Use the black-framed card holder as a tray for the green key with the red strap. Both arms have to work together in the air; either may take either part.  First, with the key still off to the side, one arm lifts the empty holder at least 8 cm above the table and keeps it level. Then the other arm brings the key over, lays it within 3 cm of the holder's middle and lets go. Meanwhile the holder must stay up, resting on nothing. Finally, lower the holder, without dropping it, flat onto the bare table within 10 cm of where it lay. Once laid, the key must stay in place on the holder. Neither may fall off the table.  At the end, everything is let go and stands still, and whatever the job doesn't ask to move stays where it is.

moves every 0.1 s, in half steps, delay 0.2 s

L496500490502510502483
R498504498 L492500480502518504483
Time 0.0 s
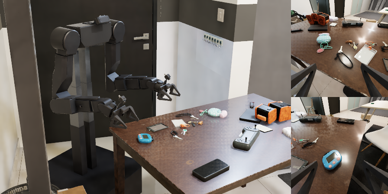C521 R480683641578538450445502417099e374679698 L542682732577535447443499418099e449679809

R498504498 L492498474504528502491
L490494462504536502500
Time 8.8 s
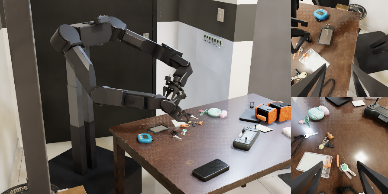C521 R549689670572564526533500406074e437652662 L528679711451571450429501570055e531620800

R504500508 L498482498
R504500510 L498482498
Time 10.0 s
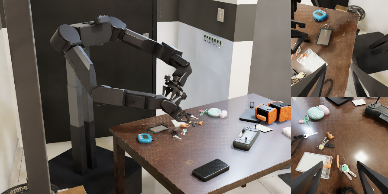C521 R549689670572564526534500406074e438651662 L526679712450571450429500571055e532619801

R472474468 L489502446500498500537
R465468448 L481508426500502500524
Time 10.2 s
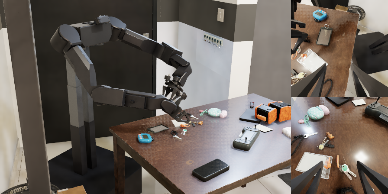C521 R549689671571565527535500406074e438651662 L527679712451571449428500570068e532619800

R451480420498506498500 L479514416500500500505
R443492405498508500500 L485522422
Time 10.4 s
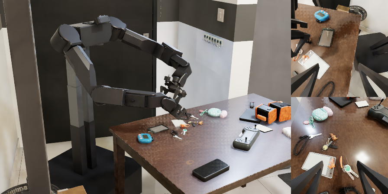C521 R548685673571564529537501407074e437652662 L525679707451571449429500570089e532620797

R445494409498508500500 L489530432
R447494417498506500500 L491534430
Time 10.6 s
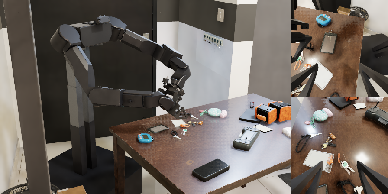C521 R544683666571564529537501407074e433652659 L522680698451571449429501570091e531621788

R447494419496506500500 L489538430
R451498422496506502500 L491542436
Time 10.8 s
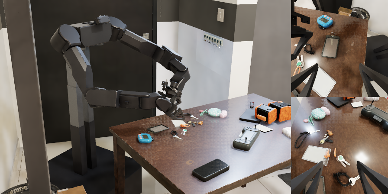C521 R540682662572563529537501407074e430652656 L521683691451571449429501570091e530623782

R459500436498506502500 L495544448
R467500446498506500500 L498540460
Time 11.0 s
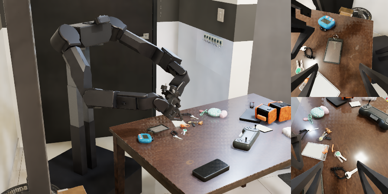C521 R537681658571564529537500407074e428652654 L520687685451570449429501570091e529624775

R471500450498506500500 L500534470502496500500
R469502450498506502500 L500526474
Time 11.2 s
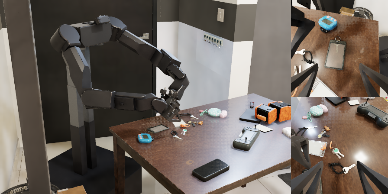C521 R536681656571564529537500407074e426652653 L519690681450570449429500570091e527625769

R474502456498506500500 L498524482
R478502460498506500500 L498524486
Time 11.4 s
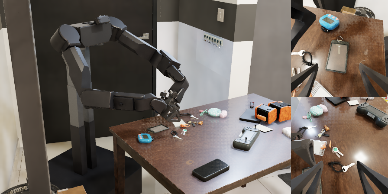C521 R535681655571564529537500407074e425652653 L519693679451570448428501569091e526625766

R478504464498506502500 L500522490
R478504464498506502500 L500520492
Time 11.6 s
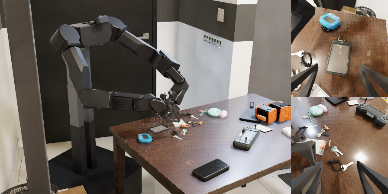C521 R535681654572564529537500407074e425652652 L519695678451570448428501569091e525626764

R480504464498506500500 L498518492
R480504464498506500500 L498518490
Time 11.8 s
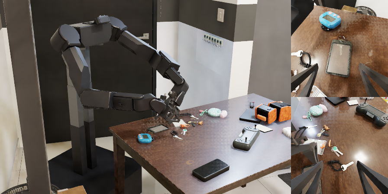C521 R534681654571564529537500407074e425652652 L519696677451570448428500569091e525626763

R482504470 L496518490
R492500486 L496512492
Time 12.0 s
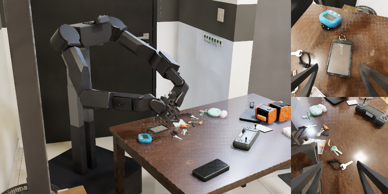C521 R533681652572564527535500407074e424652651 L519697677451570448428501569091e524626762

L498508496
L500506498
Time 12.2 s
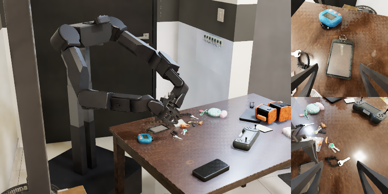C521 R532681650572564526535500406074e423652651 L519698676451570448428500569091e524626761

L498506498
L498506498
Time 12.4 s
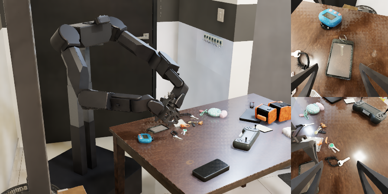C521 R532681650572564526535500406074e423652651 L519698676451570448428500569091e524626761

L498504498
L498504496
L496502496
hold
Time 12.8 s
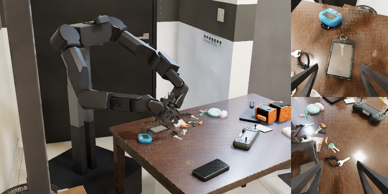C521 R532681650572564526535500406074e423652651 L519699676451571449428500569091e524626760

hold
hold
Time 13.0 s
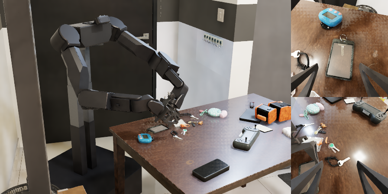C521 R532681650572564526535500406074e423652651 L519699676451571449428500569091e523626760

L496512500500498502500
L494522500
L494526502
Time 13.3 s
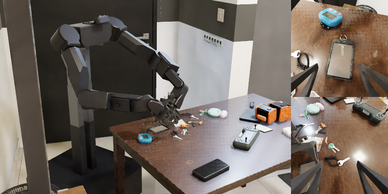C521 R532681650572564526535500406074e423652651 L519699676451571448427500569091e523626760

L492528504
L494530506
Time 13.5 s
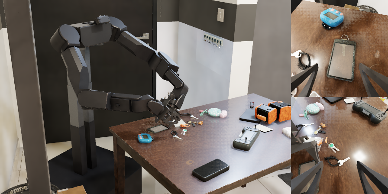C521 R532681650572564526535500406074e422652651 L519700675452570447427501568091e523626759

L494530508
L492528508
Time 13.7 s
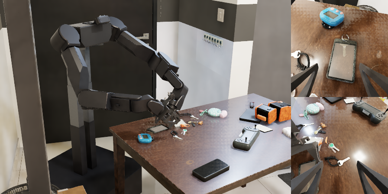C521 R532681650572564526535500406074e422652651 L519701675452570447427501568091e522626757

L492528508
L490526510
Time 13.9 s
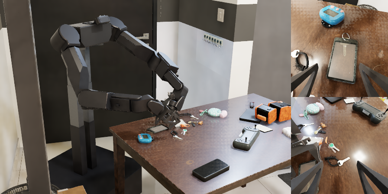C521 R532681650572564526535500406074e422652651 L519702674452570447427501568091e522626757

L490526510
L490522510
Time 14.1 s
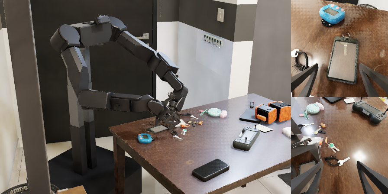C521 R532681650572564526535500406074e422652651 L519703674452570447427501568091e522627756

L490520508
L488518508
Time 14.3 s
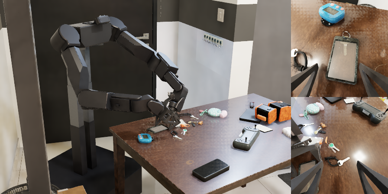C521 R532681650572564526535500406074e422652651 L519704675452570447427501568091e521627756

L488518508
L490518508
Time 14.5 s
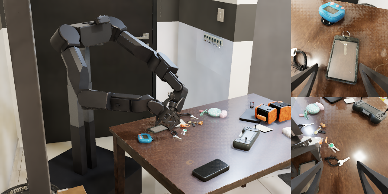C521 R532681650572564526535500406074e422652651 L519704675452570447427501568091e521627756

L490518508
L490516508
L488514506
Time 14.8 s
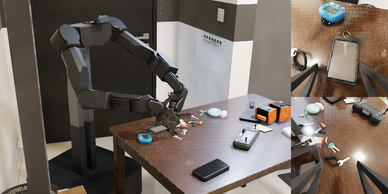C521 R532681650572564526535500406074e422652651 L519704675452570447427501568091e521627756

L488514506
L488514506
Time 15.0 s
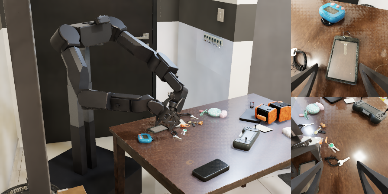C521 R532681650572564526535500406074e422652651 L519704675452570447427501568091e521627756

L488514506
L490514506
L488514506
L490514506
L488514506
L488514506
L484512512502500504489
L478512516502500504489
L482512516502500502469
L486512510500500502476
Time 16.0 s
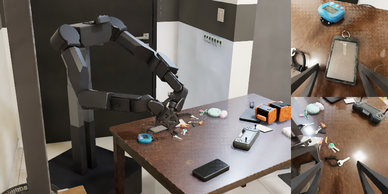C521 R532681650572564526535500406074e422652651 L519704675452570448427500568080e522627757

L490512508500500502487
L492512508500500502487
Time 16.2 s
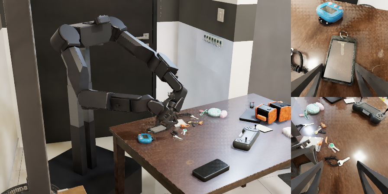C521 R532681650572564526535500406074e422652651 L518704676452570448427500568070e522628758

L492512508500500502487
L492512508
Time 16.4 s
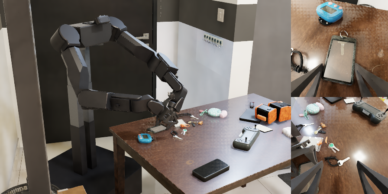C521 R532681650572564526535500406074e422652651 L518704676452570448427500568070e522628758

L492512508
L492490510
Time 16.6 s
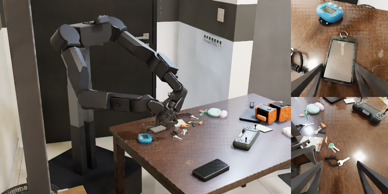C521 R532681650572564526535500406074e422652651 L518704676452570447427500568070e522628758

L494468512
R512500514 L498444522
R524500528 L516422528
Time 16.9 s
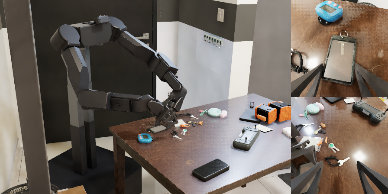C521 R532681650572564526535500406074e422652651 L516704677452572450427499569070e522629760

R532498544 L524408522492500500490
R547498568 L526412528492500498490
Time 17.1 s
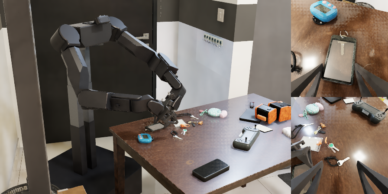C521 R532681649572564525533500406074e423652651 L516700681451572451427497568070e524629766

R563498595502494498500 L528418536490502498490
R569498607504492498500 L534422544490502498490
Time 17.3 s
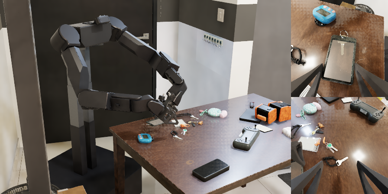C521 R533682649573565523531499405074e423652652 L517696683451572452427496568070e526628770

R567506599502492500500 L537430550494498498490
R559514583500494500500 L536434546492500496490
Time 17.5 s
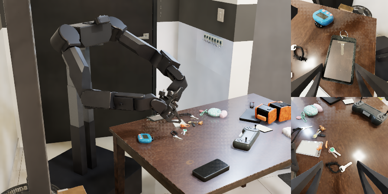C521 R538682656573564524532499405074e427653655 L518691688450572451428496569070e528627776

R551518579502494502500 L534440540492502496490
R541516572502494502500 L532446530492500496490
